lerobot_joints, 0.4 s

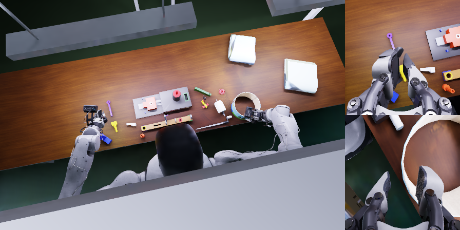R joints -64 21 31 -84 -60 -53 -27, 262 -547 95, 24 44 -87, 88 -47 1, 41. L joints 7 16 -16 -129 -6 12 -36, 421 373 294, 76 -15 -63, -20 -98 0, 0. Camera 63 16 1425, 23 -4 -97, -20 -98 -1
{"right_j1.pos": -64.3, "right_j2.pos": 20.5, "right_j3.pos": 31.2, "right_j4.pos": -84.5, "right_j5.pos": -60.2, "right_j6.pos": -52.9, "right_j7.pos": -27.5, "right_grip.pos": 34, "left_j1.pos": 6.9, "left_j2.pos": 15.8, "left_j3.pos": -16.2, "left_j4.pos": -129.3, "left_j5.pos": -5.8, "left_j6.pos": 11.8, "left_j7.pos": -36.1, "left_grip.pos": 0}

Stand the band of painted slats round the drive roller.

{"right_j1.pos": -73.0, "right_j2.pos": 17.2, "right_j3.pos": 36.3, "right_j4.pos": -84.7, "right_j5.pos": -56.5, "right_j6.pos": -48.9, "right_j7.pos": -24.1, "right_grip.pos": 0, "left_j1.pos": 6.9, "left_j2.pos": 15.8, "left_j3.pos": -16.2, "left_j4.pos": -129.3, "left_j5.pos": -5.8, "left_j6.pos": 11.8, "left_j7.pos": -36.1, "left_grip.pos": 0}
